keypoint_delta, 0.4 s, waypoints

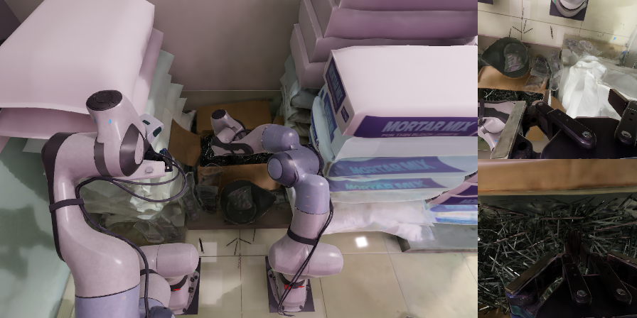R -40 1179 791, 11 99 1, -99 11 -10, 21. L -269 700 401, -1 100 8, -98 0 -19, 88. Camera 1379, 1 84 54, 100 -2 0

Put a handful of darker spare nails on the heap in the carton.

R496509507484501504524497509 L500500500495500499504500501
